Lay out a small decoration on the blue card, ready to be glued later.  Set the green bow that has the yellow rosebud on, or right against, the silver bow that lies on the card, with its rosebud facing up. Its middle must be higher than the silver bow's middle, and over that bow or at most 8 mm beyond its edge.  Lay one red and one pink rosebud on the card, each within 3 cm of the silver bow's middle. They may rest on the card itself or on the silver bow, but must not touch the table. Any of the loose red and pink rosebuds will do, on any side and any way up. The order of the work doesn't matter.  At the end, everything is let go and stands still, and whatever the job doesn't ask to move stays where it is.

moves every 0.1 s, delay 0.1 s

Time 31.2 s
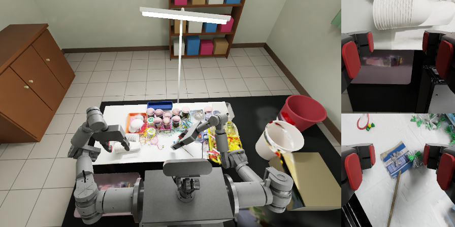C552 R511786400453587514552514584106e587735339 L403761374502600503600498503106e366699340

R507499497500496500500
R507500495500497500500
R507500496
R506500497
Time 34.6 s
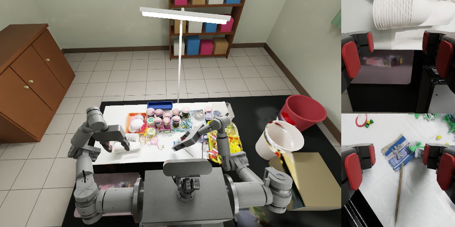C552 R514786397454587518559514579106e589739337 L403761374502600503600498503106e366699340

R505500496
R505500495
R505500495
R505500495
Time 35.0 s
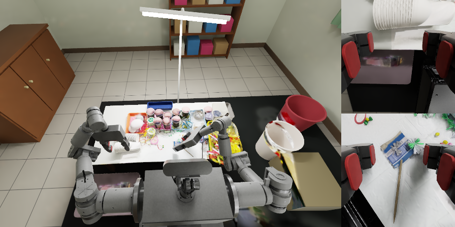C552 R516786395454587519559514579106e591740337 L403761374502600503600498503106e366699340

R505500495
R505500495
R505501495
R505501495e509503500
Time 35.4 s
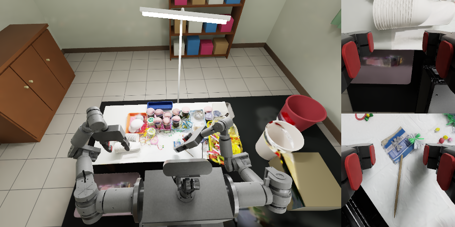C552 R518786394454587519559514579106e593741336 L403761374502600503600498503106e366699340

R502498498e507500503
R499495501
R498489501500501500500
R498485501500502500500
